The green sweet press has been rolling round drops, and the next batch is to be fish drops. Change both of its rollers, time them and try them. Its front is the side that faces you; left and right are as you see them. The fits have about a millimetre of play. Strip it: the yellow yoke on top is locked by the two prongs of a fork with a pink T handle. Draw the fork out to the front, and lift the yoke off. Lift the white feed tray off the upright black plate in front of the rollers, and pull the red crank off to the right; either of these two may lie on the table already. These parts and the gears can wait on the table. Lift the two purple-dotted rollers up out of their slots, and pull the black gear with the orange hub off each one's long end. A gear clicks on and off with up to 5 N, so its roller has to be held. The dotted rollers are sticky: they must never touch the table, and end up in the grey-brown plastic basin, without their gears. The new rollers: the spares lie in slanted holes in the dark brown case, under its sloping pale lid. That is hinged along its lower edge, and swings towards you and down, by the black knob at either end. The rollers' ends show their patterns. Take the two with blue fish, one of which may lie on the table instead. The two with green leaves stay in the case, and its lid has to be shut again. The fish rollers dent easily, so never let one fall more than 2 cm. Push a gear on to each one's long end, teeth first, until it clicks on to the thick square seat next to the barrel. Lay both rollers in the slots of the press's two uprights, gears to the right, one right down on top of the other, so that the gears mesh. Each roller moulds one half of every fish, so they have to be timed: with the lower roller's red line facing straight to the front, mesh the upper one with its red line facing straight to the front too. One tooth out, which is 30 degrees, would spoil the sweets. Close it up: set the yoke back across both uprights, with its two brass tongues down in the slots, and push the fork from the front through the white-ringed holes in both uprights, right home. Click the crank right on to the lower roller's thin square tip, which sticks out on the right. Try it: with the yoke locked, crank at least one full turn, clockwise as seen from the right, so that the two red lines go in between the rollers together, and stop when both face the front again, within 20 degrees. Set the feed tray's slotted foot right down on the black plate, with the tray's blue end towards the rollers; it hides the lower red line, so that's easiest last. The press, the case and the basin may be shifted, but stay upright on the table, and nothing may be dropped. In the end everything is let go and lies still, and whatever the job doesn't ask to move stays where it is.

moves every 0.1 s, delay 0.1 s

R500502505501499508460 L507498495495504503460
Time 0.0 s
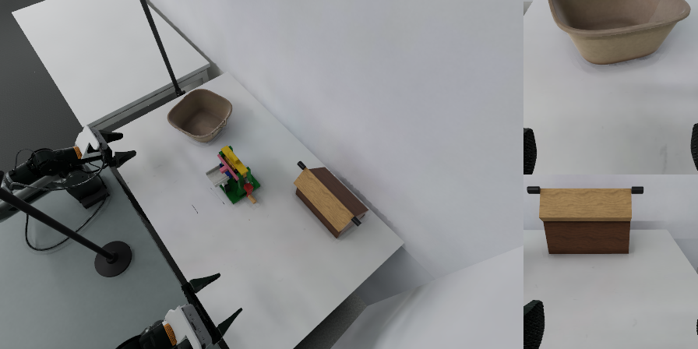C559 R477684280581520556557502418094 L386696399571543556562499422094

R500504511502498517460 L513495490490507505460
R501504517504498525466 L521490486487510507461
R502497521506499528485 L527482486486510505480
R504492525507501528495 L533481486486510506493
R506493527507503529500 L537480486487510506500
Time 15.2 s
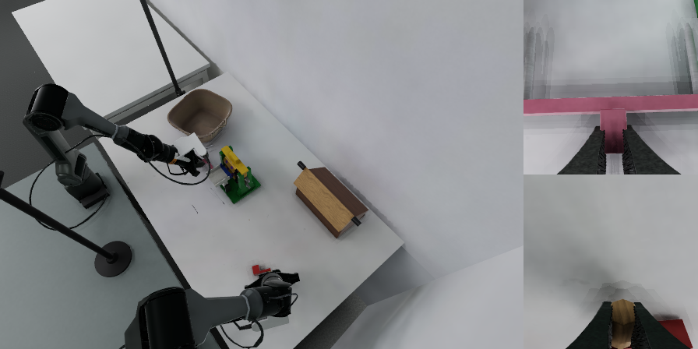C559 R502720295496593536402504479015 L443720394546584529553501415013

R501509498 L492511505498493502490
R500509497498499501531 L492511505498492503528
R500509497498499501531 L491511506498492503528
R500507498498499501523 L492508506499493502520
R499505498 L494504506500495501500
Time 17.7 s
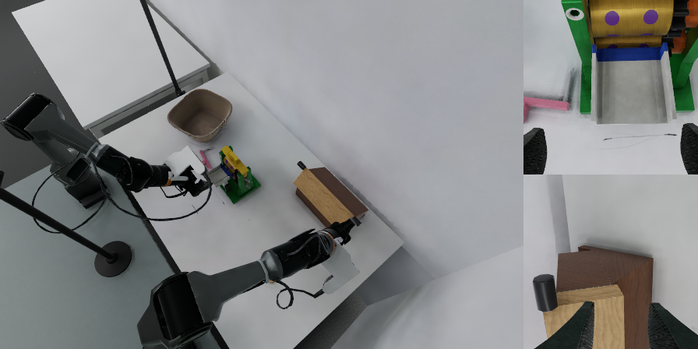C559 R550686314551578535434562458036 L451695367551575542562502421082

R519468510504500485500 L509489492500503496500
R512471507504500488500 L509488492500504495500
R510471506504500489500 L510488492500504495500
R510471506504500489500 L508489494500504496500
R510471506504500489500 L507491495500503497500
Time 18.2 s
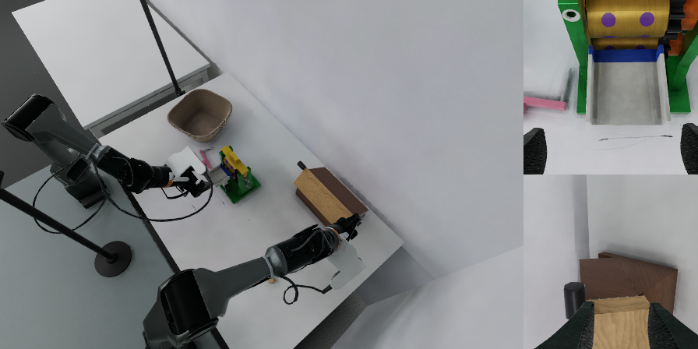C559 R553685315555576535437565457036 L452694366552575542561502421082

R508474505504500490500 L505493497500503498500
R505479504503500493500 L503495497
R503486502502500495500 L502497498
R502493501 L501498499
R501498500
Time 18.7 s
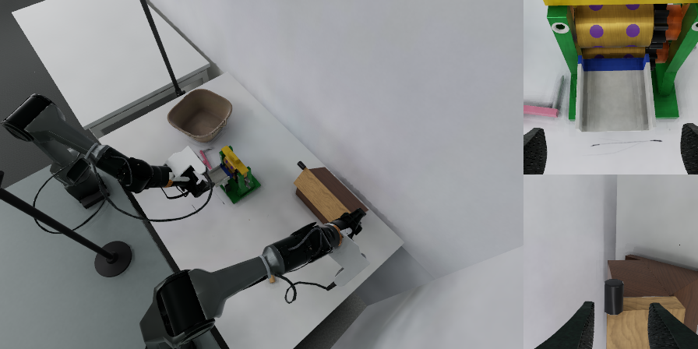C559 R555678316561570537443571459036 L454693365554574540560500420082

hold
hold
hold
hold
R505508505 L507507505499500501500
R511516511 L515513511498500502500
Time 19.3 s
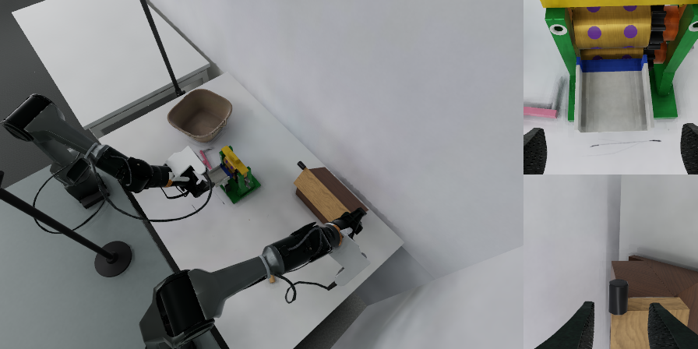C559 R556678316561570537443572460036 L454693365554574540559500419082

R516521513 L519519513498500503500
R518525514 L518524515498499503500
R517523512 L515526512498499503500
R517520511 L514525511
R511512507 L510517508
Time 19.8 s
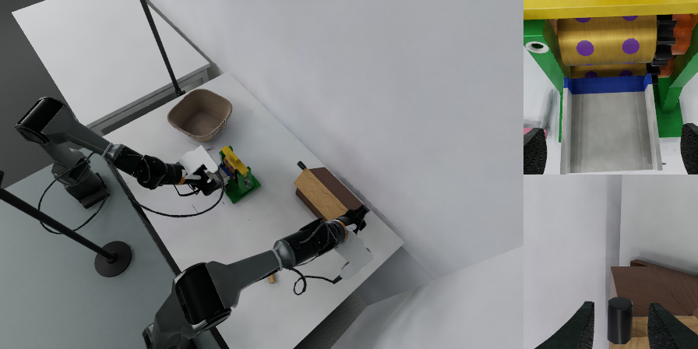C559 R562686322561570537443571459036 L461700369553576538558500419082

R506506504 L506509505
R503501502 L503503503
R502500501 L501502502
L501503502
L500503502
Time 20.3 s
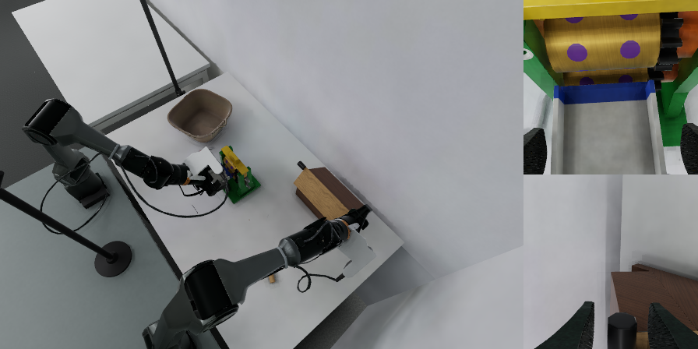C559 R563688322561570537443571459036 L462702370553576538557501418082

L500502502499498499465
L500501501499498499465
L500501501500499500479
L500501500500500500490
L500501499500501500490
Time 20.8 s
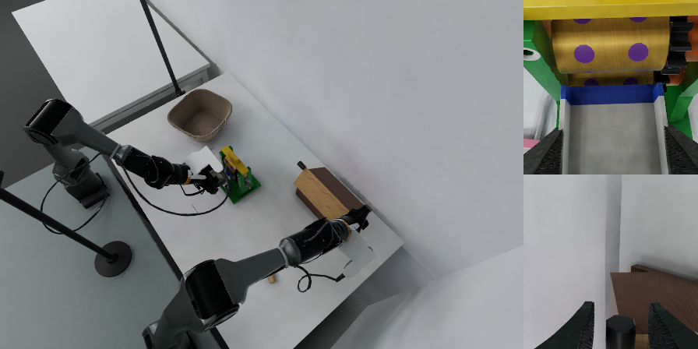C559 R563688323561570537443571459036 L462702370553576538559500419058

L500501499500501500490
R500500500500500500477
R500500500500500500477
R500499500500500500488
hold
hold
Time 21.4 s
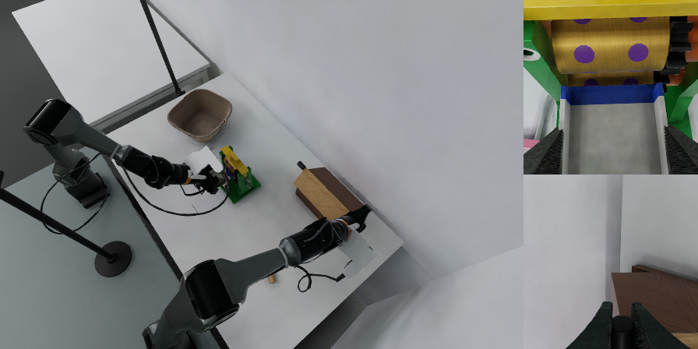C559 R564688323561570537443571459015 L462702370553576539559500419058

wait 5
R491499493499500502500 L499492500501500500490
R482498486498500503500 L498483500501500499490
R473502480496500505500 L498477499502500498490
R469506477496500506500 L498472499502499497490
R470514477495500507500 L496474498501498497490
